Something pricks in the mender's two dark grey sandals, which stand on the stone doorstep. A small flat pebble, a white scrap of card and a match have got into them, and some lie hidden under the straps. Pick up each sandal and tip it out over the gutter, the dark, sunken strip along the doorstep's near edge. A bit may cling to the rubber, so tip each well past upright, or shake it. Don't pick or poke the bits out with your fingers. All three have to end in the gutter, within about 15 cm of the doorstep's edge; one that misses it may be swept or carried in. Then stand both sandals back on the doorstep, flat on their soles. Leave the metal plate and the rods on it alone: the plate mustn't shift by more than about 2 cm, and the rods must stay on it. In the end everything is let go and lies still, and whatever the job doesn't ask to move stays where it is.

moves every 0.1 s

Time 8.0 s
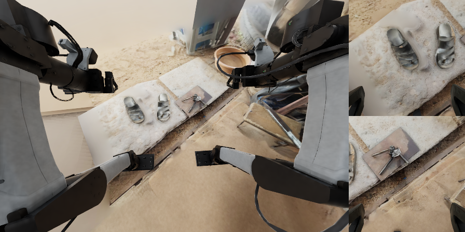C566 R571578322500589546600497506098 L437578314495588548600501509098

R491507499 L498507505499499499500
R483514497501501500500 L495514509497497499500
R468525492502502500500 L491527519495495498500
R460530487504505500500 L487535525493493497500
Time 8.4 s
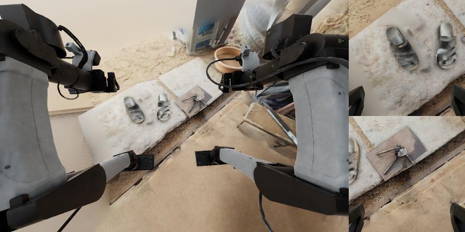C566 R562584322498588547599497511098 L435583318495589545599500511098

R455532484504508501500 L484540528491491497500
R457534484504511501500 L483540529491490497500
R459534485504513501500 L481539529491490498500
R461534486504515501500 L480538528491489498500
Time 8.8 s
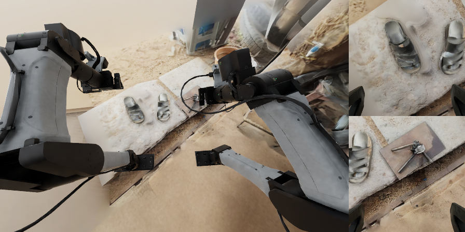C566 R543597316497587549599496513098 L431597328496594534598497518098

R462532487505515500500 L480538528492489498500
R462531489506515501500 L479536530493489498500
R461532491507515501500 L478533531493489499500
R461534492507515500500 L477530534494489499500
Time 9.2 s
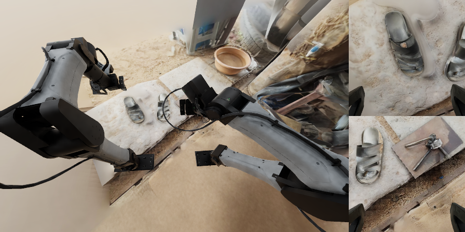C566 R525608311499585552600496509098 L427613336498598521596496527098

R461535492507515500500 L477529535496489500500
R461535493507514501500 L477529535496489500500
R461535494508513501500 L477531534495489500500
R460536494508512501500 L477532533495489500500
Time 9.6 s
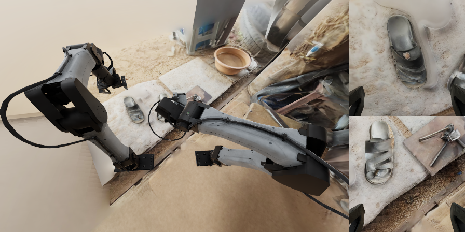C566 R509622307502583555600495503098 L422625347499599512593496536098

R460537496508512501500 L479535530494489499500
R460538498508511501500 L480536528493489499500
R460537502509510503500 L481538527493489499500
R457535506509509504500 L481540525494489500500
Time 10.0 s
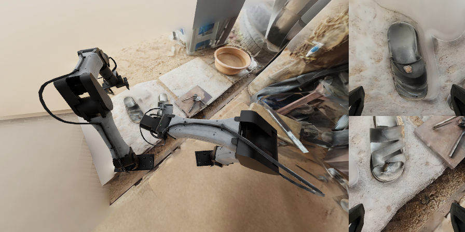C566 R495639304508581558600493497098 L418639356502600502590497544098

R462537514509508504500 L484543519494489500500
R468541520509508504500 L487545513493489500500
R482538524508506502500 L491541506494491499500
R492533527507504501500 L493538502495494499500
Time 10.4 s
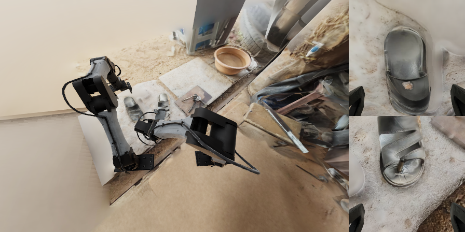C566 R485655308507579561600497492098 L416655358505600492586500551098

R497522525506503501500 L494527501497496500500
R504518523504503498500 L494521502498497500500
R507511515503502496500 L494512504
R506505510503501497500 L494506505
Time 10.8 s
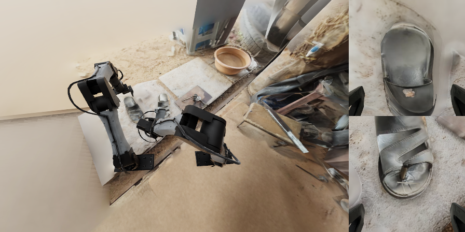C566 R484662313508578562600498490098 L417662357506599488585501552098

R503499508503501498500 L494501506502498501500
R504498507503501498500 L493499506503498501500
R504498507503501498500 L493499506503498501500
R504498507503501498500 L494500506502498501500
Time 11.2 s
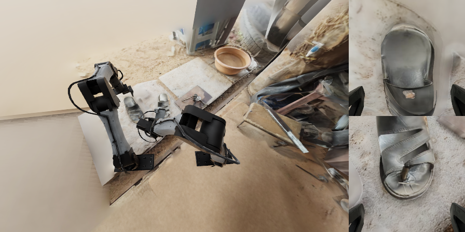C566 R484662313507578562600498491098 L416662357506599488585501553098

R504498507503501498500 L495499505
R505498507503502498500 L495499505
R505498507503502499500 L495500505
R504498507503502499500 L495500505
R505498507503502499500 L495500505
R505498507503502499500 L495500505
R505499507503502498500 L495500505
R505499507503502498500 L495500505
R505499507503502498500 L495500505
R505498507503502498500 L495500505
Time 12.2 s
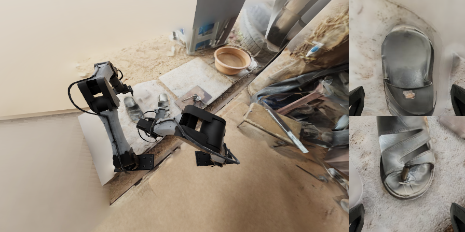C566 R484662313507578562600498491098 L416662358506599489585501553098

R505512513503502498500 L495512505500498500500
R505525517502502499500 L495522504498498499500
R506525514502501498500 L496523501497498499500
R509524511501500496500 L498523499497498498500
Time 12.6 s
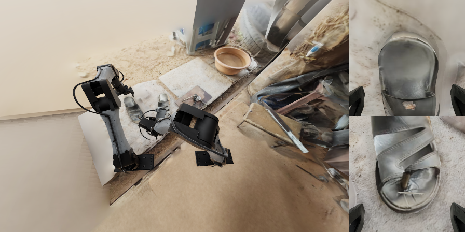C566 R484668318507577564599500489098 L416668358507599486585502553098

R507521509501500497500 L498518501498498498500
R509523509500500496500 L497515503498497498500
R509521508500500496500 L497515502498497498500
R507515509 L498514501
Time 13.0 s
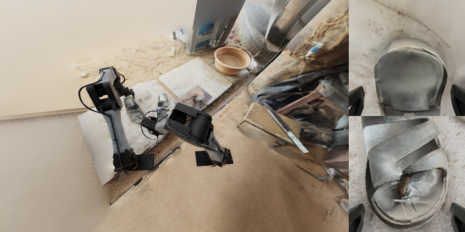C566 R485674320508576564599498490098 L415673358508598483584502554098

R505510509 L499511501
R504507510 L500508501500498499500
R503506510 L500509500499498498500
R501505511 L501511499
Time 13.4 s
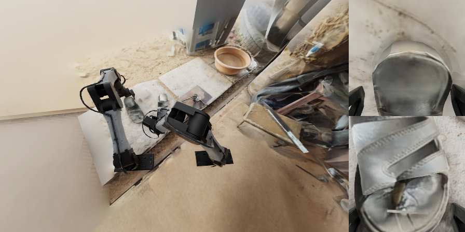C566 R486676322509576564599497490098 L415675358508598482584503555098

R500505511 L500511500499499498500
R500505510 L500508501
R500503508 L500506501
R500502507 L500504501
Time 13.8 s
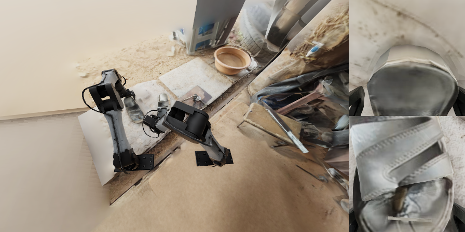C566 R486677323509576564599497490098 L415677358509598481584503555098

R500501506 L500502501
R500502506 L500502501
R500502506 L500502501
R500501505 L500502501
R500501505 L500502501
R500502505 L499502501
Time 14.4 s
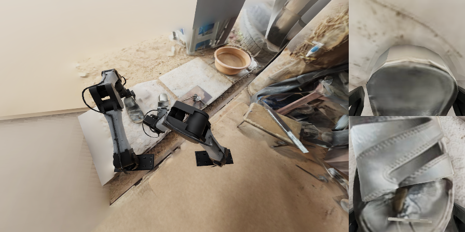C566 R486677324509576564600497491098 L415677358509598481583503555098

R500502505 L499502501
R500501505 L499502501
R500502505 L499502501
R500502505 L499502501
R500502505
R500502505
R500502505
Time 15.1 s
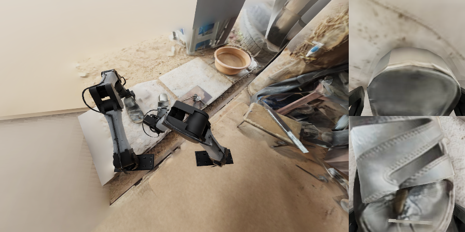C566 R486677324509576564599497490098 L415677358510598482583502556098

R500501504
R500501502
hold
hold
hold
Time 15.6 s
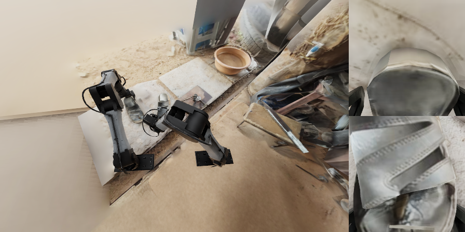C566 R486677325509576564599497490098 L415677358510598482583502556098

R501501500500500500460 L500500500500499500460
R501501499500500500460 L501500500500499500460
R501501499500500500460 L500500500499500500460
R501501499500500500460 L499500499499500501460
